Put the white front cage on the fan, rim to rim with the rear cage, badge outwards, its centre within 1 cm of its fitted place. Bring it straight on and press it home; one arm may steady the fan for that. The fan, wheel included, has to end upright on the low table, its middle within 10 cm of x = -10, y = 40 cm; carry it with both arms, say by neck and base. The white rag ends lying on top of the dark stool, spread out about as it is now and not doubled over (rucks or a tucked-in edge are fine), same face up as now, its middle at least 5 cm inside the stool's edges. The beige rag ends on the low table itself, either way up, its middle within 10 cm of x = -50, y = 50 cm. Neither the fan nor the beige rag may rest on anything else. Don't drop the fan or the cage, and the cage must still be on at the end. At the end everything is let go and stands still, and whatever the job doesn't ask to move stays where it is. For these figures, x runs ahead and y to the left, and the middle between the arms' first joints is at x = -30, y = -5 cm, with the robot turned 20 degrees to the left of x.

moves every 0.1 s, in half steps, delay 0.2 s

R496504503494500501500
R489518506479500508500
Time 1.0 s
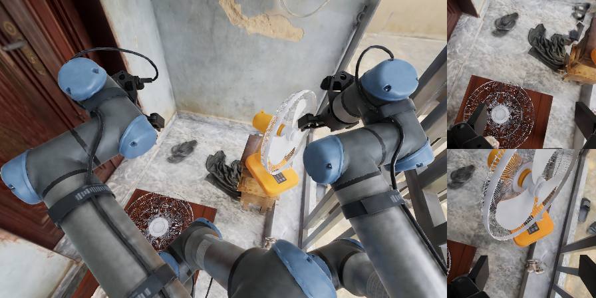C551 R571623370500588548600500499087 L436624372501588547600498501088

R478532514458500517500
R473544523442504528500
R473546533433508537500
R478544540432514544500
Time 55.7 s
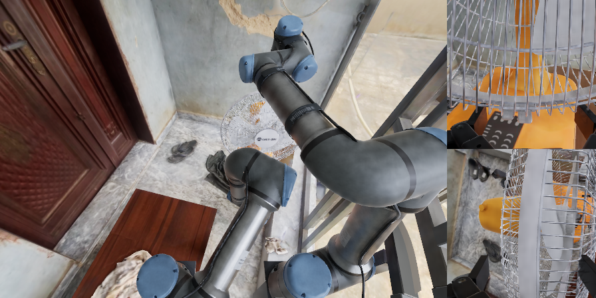C551 R548642443500596527503527404087 L549742425499536593600499502088

R499502504
R499502504
R499502504
hold
hold
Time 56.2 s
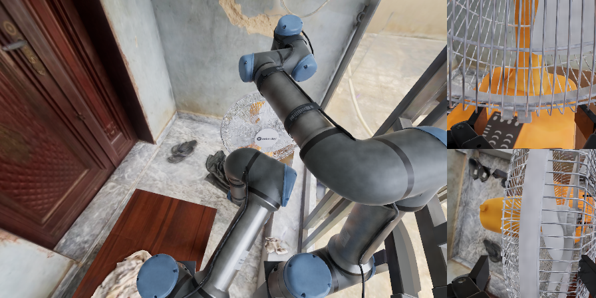C551 R548641444500596527503527404087 L549742425499536593600499502088

hold
R498496500 L500500498
R500490498 L499500496
R499480496 L499498492
R499476496 L500498488
R497476496 L502498488
R498478498 L504498489
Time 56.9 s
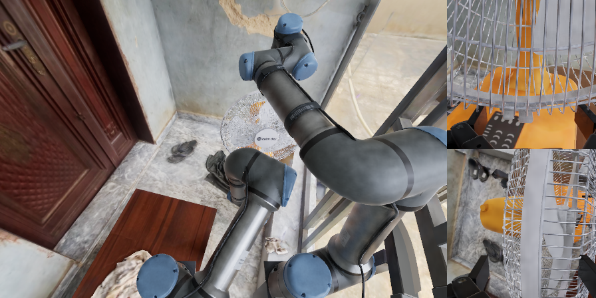C551 R548640443500596527503527404087 L548742424498536593600499502088

R498480498 L503498491
R498478500 L503498491
R498482500 L503500491
R498484500 L503500491
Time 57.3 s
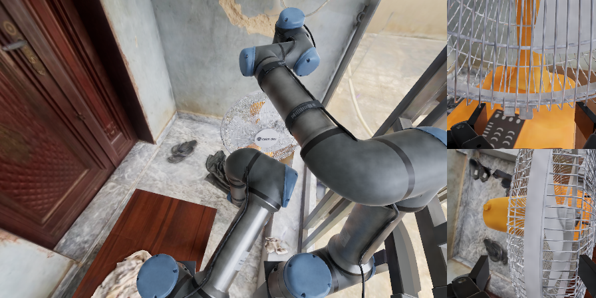C551 R548636443500596527503527404087 L548742423498536593600499502088

R498490500498500500495 L503500491
R498490500498500500495 L503500491
R496488503500500500495 L503500491
R498490502 L503500491
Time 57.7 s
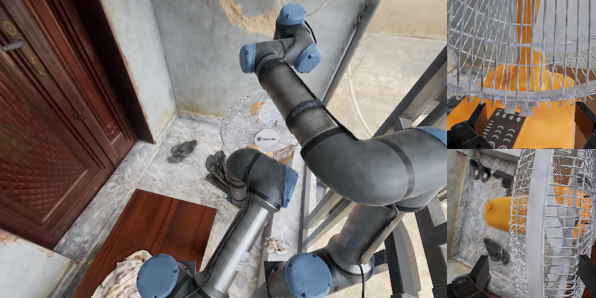C551 R548634443500596527503527404087 L548742422498535593600499502088

R498490502 L503500493
R498490500 L503500493
R498492500 L503500493
R498494500 L503500493
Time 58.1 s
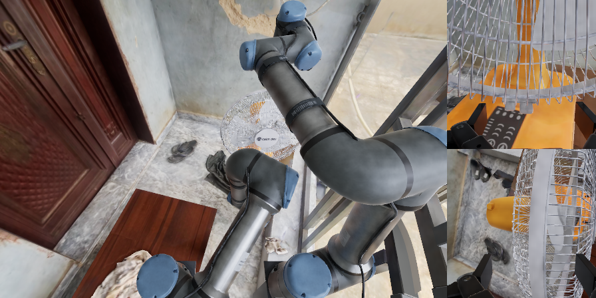C551 R548632443500596527503527404082 L548742421498535593600499502088

R498492502 L503500493
R498496502 L503500493
R498494502 L503500493
R498496500 L503500493
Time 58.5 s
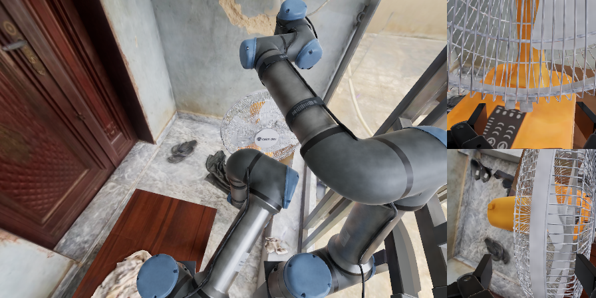C551 R548631443500596527503527404082 L548742421498536593600499502088

R498494500 L503500493
R498494500 L503500493
R498492502 L501500494
R498494502 L501500494
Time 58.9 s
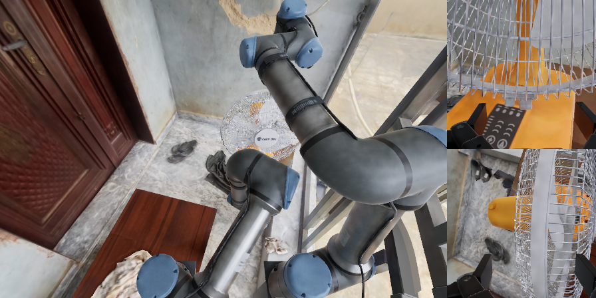C551 R548630443500596527503527404082 L548742420498536593600499502088

R498496502 L501500496
R498496500 L503500495
hold
hold
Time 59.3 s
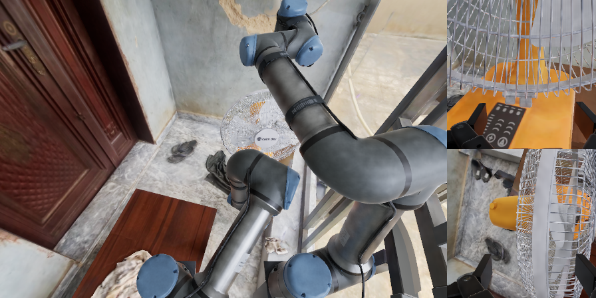C551 R548629444500596527503527404082 L548742419498536593600499502088

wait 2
L496504499500502502500
L479514497495506507500
L458528491490514516500
L436542482484522523500
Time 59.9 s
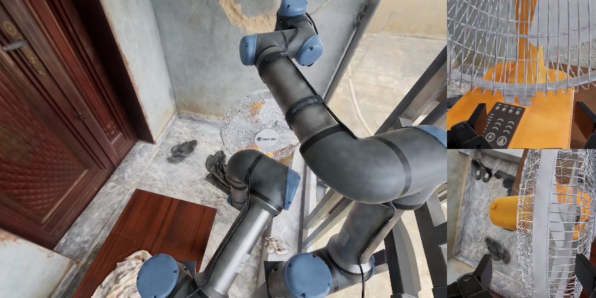C551 R547629444500596527503527404082 L548742418499536593600500501088

L426542470482532525500
L418542457480536528500
L417534439480542528500
L423524426482544525500
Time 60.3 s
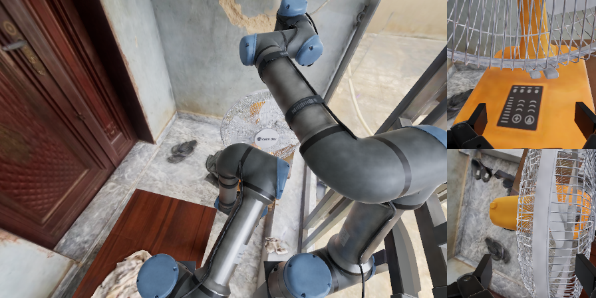C551 R547629444500596527503527404082 L538749414507545589598513485088

L431508412485546521500
L446494408489544518500
L458480408492542513500
L472470415495538509500
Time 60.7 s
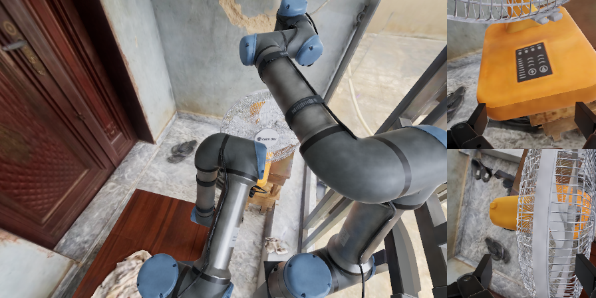C551 R547629444500596527503527404082 L524752400523556579587524457088

L482466426499534506500
L491468443501526504500
L496478464500516502500
L498490486
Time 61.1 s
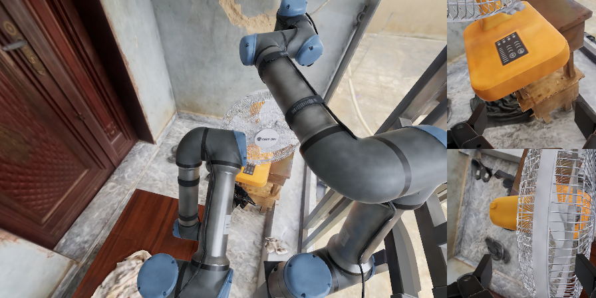C551 R547629444500596527503527404082 L520747385538560571573527438088

L498498498
hold
hold
hold
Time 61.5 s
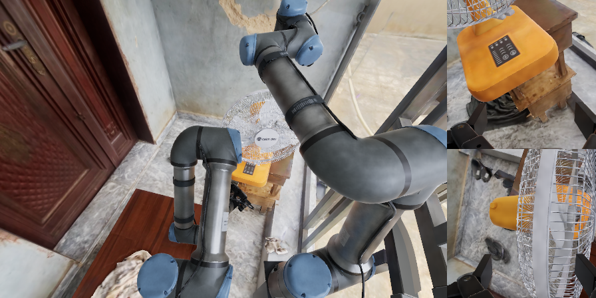C551 R547629444500596527503527404082 L519745382541560569570528434088

hold
L500502502
L504508512497502496500
L508516525496504490500
L511524541493506485500
L510528551493508481500
L506530562490510475500
L502526573489512471500
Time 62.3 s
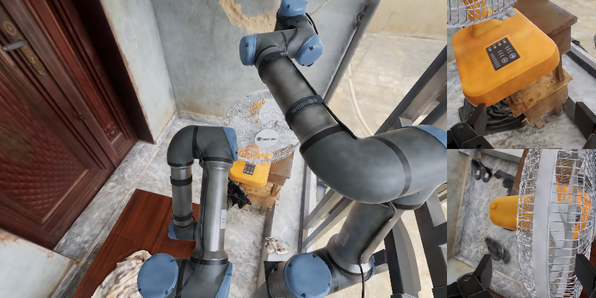C551 R547629444500596527503527404082 L521748387546559566570522432088

L493520582491512467500
L484510588492512463500
L469500594493512459500
L453486597493512457500
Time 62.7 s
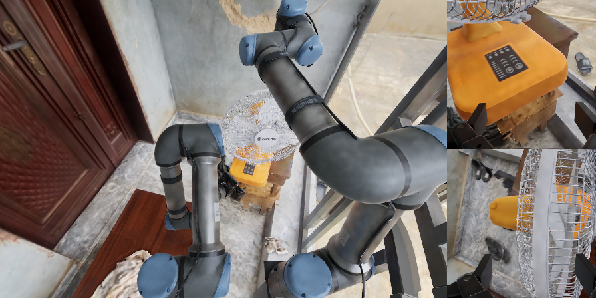C551 R547629444500596527503527404082 L521752401561553559567505426088

L435472596496512454500
L416458593498510452500
L397446588502510451500
L380434583504508453500
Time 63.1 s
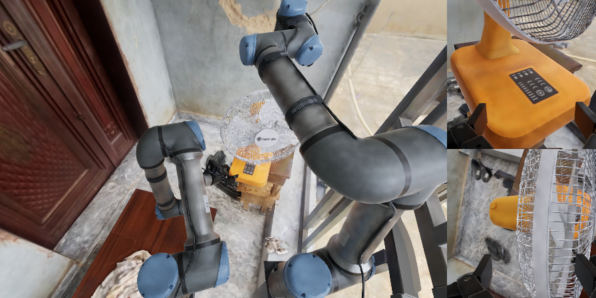C551 R547629444500596527503527404082 L512748419578535552559485421088

L366426573506508452500
L356420562509506454500
L352420549509506456500
L350422537512504462500
